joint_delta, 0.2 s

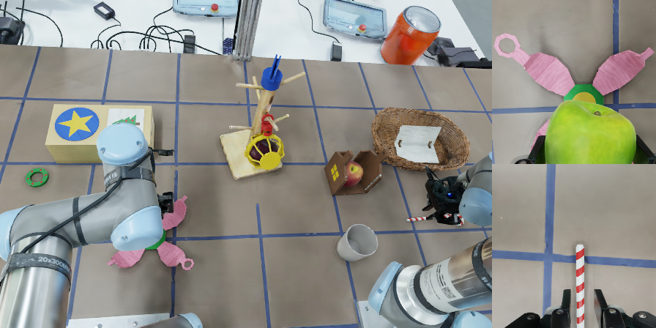R joints 47 -90 139 -139 -89 -137, 353 -516 51, 0 0 -100, 100 7 0, 25. L joints -78 -69 -136 -64 89 13, 321 304 155, 0 -1 -100, -1 -100 1, 76. Camera 1 199 954, 49 -16 -86, -8 -99 14

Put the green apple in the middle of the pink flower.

R500500500500500500501 L492502498499500493460
